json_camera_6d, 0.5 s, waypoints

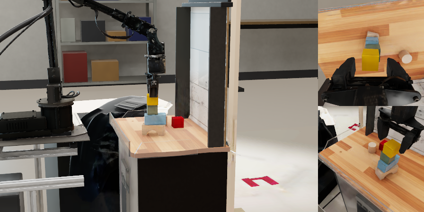R -18 -43 1363, 2 98 21, -10 -21 97, 55. Camera 357, -1 -98 -20
{"arm": {"position": [-0.018, -0.043, 1.363], "rotation": [-0.995, 0.044, -0.093, -0.100, -0.209, 0.973], "gripper": 0.055}}

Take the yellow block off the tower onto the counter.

{"arm": {"position": [-0.018, -0.030, 1.365], "rotation": [-0.995, 0.015, -0.101, -0.102, -0.205, 0.973], "gripper": 0.056}}
